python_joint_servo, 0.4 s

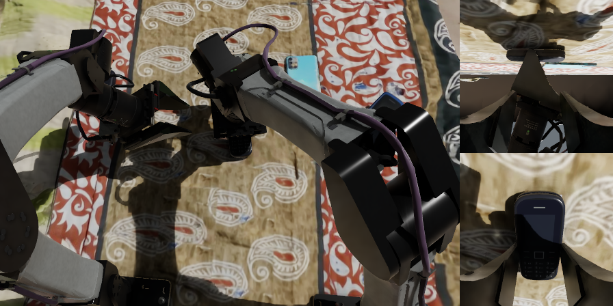R joints 39 118 86 -41 9 27, 339 25 20, 32 5 -95, 17 -99 1, 48. L joints 6 101 64 -51 36 -95, 327 135 84, 10 -58 -81, 98 18 0, 52. Camera 57 -2 646, 35 6 -94, 8 -100 -4
right.servo_j([0.674, 2.067, 1.496, -0.711, 0.164, 0.478])
right.gripper.move(0.048)
left.servo_j([0.105, 1.764, 1.125, -0.882, 0.627, -1.660])
left.gripper.move(0.052)

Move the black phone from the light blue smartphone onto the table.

right.servo_j([0.674, 2.067, 1.496, -0.710, 0.165, 0.478])
right.gripper.move(0.063)
